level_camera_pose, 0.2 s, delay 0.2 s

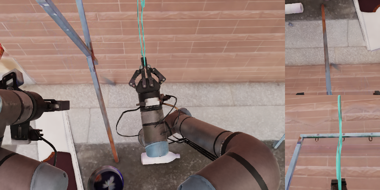R 5 587 460, -14 -36 92, 99 -1 15, 5. L -286 593 296, 2 88 48, -100 1 2, 88. Camera 1631, 0 87 49, 100 0 0
R501647365486464592599499515005 L429648324502588548400501502088

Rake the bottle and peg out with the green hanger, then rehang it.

R502646353485489598599502515000
